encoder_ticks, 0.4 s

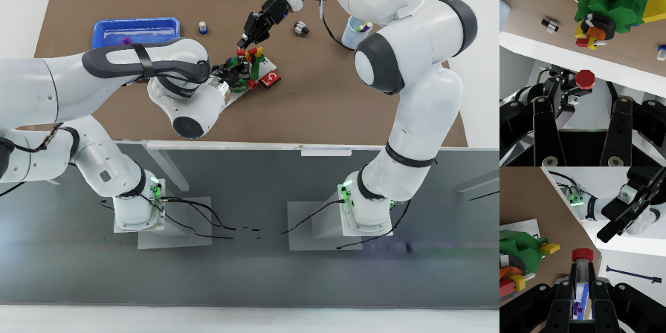R joints 58 18 -37 -110 69 87 142, 383 33 201, -57 70 -43, -25 36 90, 16. L joints -58 -34 -7 -161 95 146 40, 307 50 213, 85 -29 -43, 16 94 -32, 50. Camera -281 14 1001, 31 -1 -95, 1 -100 1
2709,2247,1625,798,2837,3040,3664,16,1392,1656,1963,215,3124,3713,2502,50

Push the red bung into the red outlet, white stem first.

2709,2247,1625,798,2836,3040,3664,0,1415,1690,1972,230,3196,3727,2454,50
